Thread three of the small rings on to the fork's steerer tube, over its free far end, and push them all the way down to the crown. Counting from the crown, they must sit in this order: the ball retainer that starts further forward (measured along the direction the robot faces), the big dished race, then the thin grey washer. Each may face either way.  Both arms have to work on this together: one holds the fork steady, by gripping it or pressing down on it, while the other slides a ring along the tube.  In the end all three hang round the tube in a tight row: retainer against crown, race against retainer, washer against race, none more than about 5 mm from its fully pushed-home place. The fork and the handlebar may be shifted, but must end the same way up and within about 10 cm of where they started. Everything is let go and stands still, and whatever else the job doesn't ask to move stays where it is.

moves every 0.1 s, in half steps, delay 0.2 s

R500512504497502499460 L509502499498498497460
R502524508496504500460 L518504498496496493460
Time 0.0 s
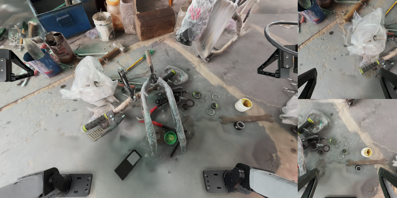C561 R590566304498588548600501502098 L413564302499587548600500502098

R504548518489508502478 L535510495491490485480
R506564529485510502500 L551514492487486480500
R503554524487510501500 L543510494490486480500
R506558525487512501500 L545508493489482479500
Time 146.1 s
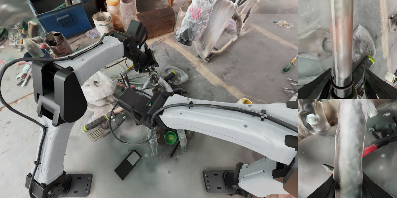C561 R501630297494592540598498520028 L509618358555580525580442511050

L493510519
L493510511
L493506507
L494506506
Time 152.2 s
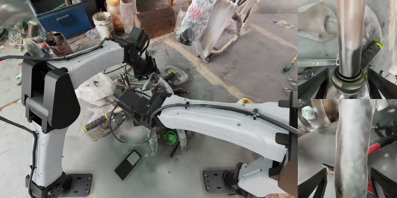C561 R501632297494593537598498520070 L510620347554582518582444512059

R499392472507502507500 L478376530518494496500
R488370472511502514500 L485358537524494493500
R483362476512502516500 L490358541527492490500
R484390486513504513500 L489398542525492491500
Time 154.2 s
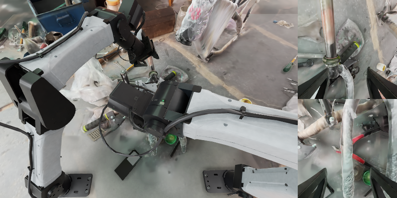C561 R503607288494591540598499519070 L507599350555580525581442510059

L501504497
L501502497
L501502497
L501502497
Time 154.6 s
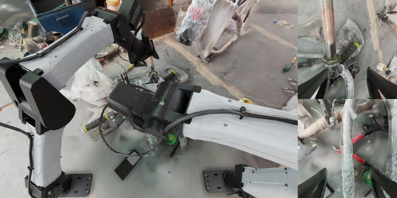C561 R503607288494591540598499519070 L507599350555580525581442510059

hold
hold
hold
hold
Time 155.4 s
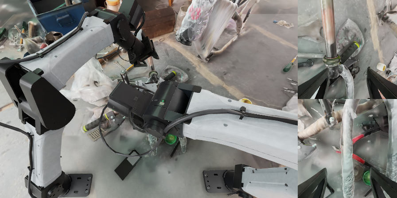C561 R503607288494591540598499519070 L507599350554580525581442510059

done
